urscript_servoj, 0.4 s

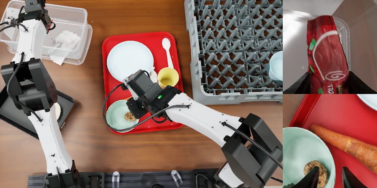R joints 45 99 60 -26 -7 11, 260 42 74, 20 37 -91, 58 -79 -20, 28. L joints 11 144 123 -33 -23 -68, 598 428 78, 46 48 -75, 89 -19 42, 42. Camera 43 32 891, 30 -2 -95, -3 -100 1
servoj([0.7895, 1.7354, 1.0529, -0.4575, -0.1138, 0.1985]) # right
rq_move(178) # right
servoj([0.1907, 2.5206, 2.1537, -0.5752, -0.3968, -1.1805]) # left
rq_move(139) # left

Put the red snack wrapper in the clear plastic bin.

servoj([0.7921, 1.7839, 1.0137, -0.3967, -0.1097, 0.2093]) # right
rq_move(177) # right
servoj([0.1921, 2.5827, 2.1891, -0.5934, -0.3749, -1.1836]) # left
rq_move(255) # left
